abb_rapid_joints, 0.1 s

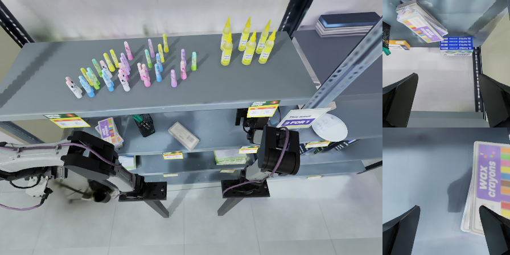R joints -14 83 22 34 -14 -6, 357 -285 72, 91 1 -42, 1 -100 0, 86. L joints 91 93 89 -86 27 -89, 102 515 228, 46 1 -89, -2 100 0, 87. Camera -199 15 880, 52 -1 -85, -3 -100 -1
T_ROB_R: MoveAbsJ [-14.4,82.6,22.1,34.5,-13.6,-6.3], vmax, fine, tool0;
T_ROB_R: g_MoveTo 86.2;
T_ROB_L: MoveAbsJ [91.3,93.1,89.2,-86.4,27.4,-89.4], vmax, fine, tool0;
T_ROB_L: g_MoveTo 87.0;

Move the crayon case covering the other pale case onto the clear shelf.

T_ROB_R: MoveAbsJ [-18.4,85.7,26.2,37.6,-15.1,-6.5], vmax, fine, tool0;
T_ROB_R: g_MoveTo 87.0;
